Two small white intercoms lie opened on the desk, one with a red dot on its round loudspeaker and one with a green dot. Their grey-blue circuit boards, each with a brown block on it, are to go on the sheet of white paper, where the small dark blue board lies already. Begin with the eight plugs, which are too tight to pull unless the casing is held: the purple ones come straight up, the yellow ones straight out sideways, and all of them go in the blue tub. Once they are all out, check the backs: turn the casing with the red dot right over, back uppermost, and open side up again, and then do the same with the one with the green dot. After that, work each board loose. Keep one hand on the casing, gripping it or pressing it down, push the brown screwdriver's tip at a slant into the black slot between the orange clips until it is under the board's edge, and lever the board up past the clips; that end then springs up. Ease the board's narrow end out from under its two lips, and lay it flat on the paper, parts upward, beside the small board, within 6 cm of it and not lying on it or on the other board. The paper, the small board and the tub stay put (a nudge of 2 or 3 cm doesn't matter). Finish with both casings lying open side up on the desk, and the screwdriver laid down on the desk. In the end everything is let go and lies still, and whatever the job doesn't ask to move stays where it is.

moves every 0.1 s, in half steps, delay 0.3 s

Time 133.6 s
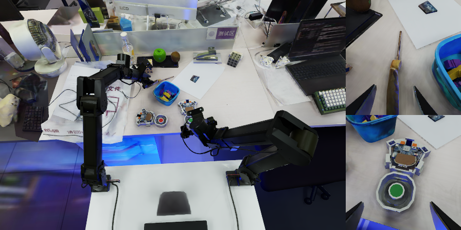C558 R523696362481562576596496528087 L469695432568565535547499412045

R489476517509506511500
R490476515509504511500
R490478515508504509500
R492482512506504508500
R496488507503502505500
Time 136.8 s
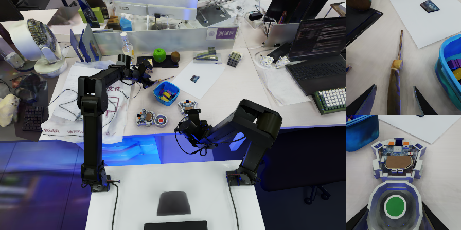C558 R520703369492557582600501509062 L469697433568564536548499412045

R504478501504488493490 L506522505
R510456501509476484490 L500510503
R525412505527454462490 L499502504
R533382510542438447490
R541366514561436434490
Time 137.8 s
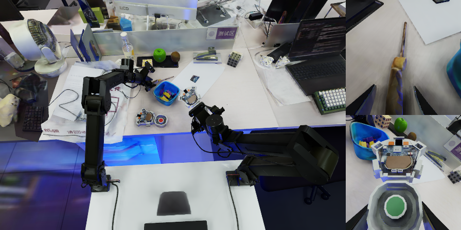C558 R531677369474534590573446542062 L470704434566565537550499413045

R532378506585488418490
R531380503587494416490
R530382499587504416490
R529384496587510416490
R528386495584516416490
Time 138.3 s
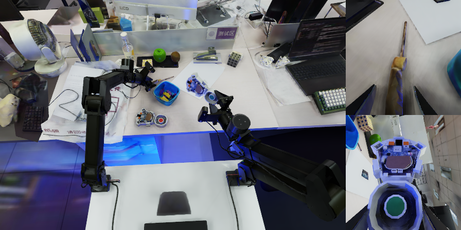C558 R541653372468498595514401503062 L471704434566565537550499413045

R526388494584520416490
R525388492585526418490
R522392490585532418490
R519400487580534424490
R514410486573534429490
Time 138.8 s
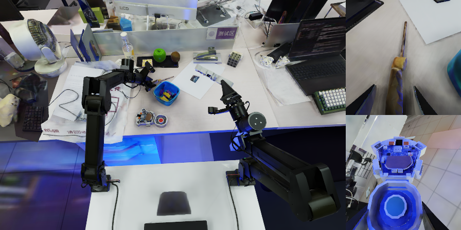C558 R550631374465465587444434450062 L471704435566565537550499413045

R509426486555526447490
R506438487540518465490
R503458490523510482490
R502474491514504493490
R499484492510502498490
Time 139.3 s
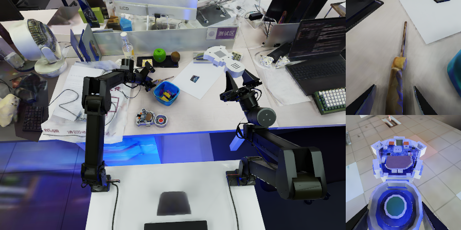C558 R554617374460447575415490448062 L471704435566565537550499413045

R500484494508500499490
R501482493507500501490
R501484493507500501490
R501486493
R500492497
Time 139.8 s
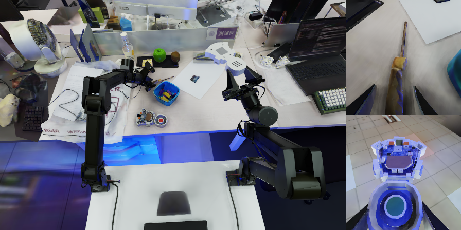C558 R554615373459446573413498450062 L471704435566565537550499413045

R500496500
hold
hold
hold
R502516501486498501490 L500500500500500500460
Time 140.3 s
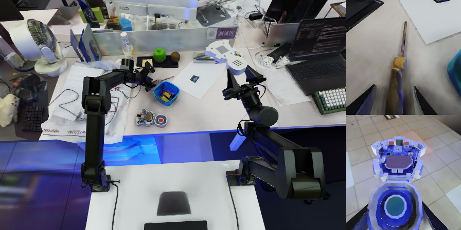C558 R554613373459444572413499450062 L471704435566565537550499413045

R500530503473494504490 L500500500500500500460
R495566509440484509490 L500500500500500500470
R490598515413476516490 L500500500500500500481
R487622518395474522490 L500500500500500500481
R487630518389476526490 L500500500500500500481
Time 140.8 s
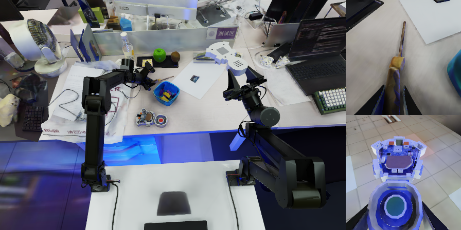C558 R554614372459449576414493449062 L471704435566565537550499413020

R488630514389480532490
R486630507389484535490
R485626503391488539490
R483620499394490542490
R481614495394496544490 L502478488498502506490
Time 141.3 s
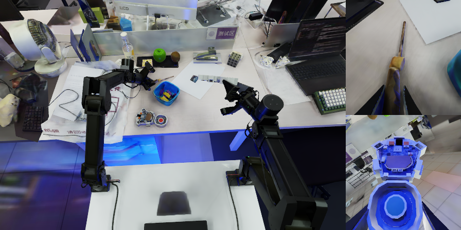C558 R553641376450512586430437468062 L471704435566565537550499413020

R478610492396498546490 L505456478495506509490
R478606489398504547490 L515418448489510519490
R476602488396506548490 L525388427489514525490
R476596485396510548490 L533378402487518531490
R474592484396514548490 L535388391487520534490
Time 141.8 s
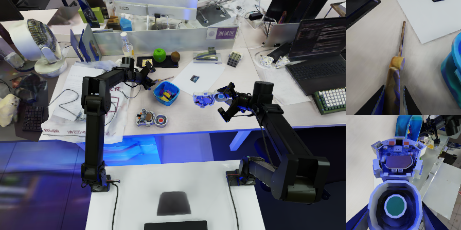C558 R551666378442553562450417525062 L471701432564569534549498413020

R474586481396518548490 L532410375485522540490
R473580480395522550490 L534420369485524542490
R473562480406522546490 L541446359485528545490
R477552478417520537490 L544466352488530548490
R482536477436516527490 L544502364493530549490
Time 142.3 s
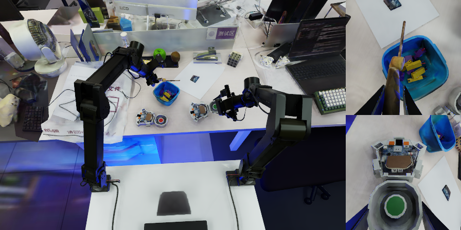C558 R550690380430568522478451584062 L480674410548586519535501406020

R487526478448512521490 L544524383496530549490
R488518480467508514490 L529538428497520534490
R491516479480504512490 L517542462498510521490
R491510479488502508490 L501526490498502512490
R492508478488500505490 L496510499
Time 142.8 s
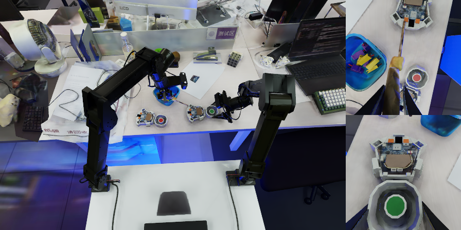C558 R548702380420560501496493600062 L494671381519598506509505401020

R492508478487498502490 L496500499
R495508478489498501490 L495500496
R495508478490498502490 L495500496
R495508478490498502490 L495500496
R495508478490498502490 L495500496
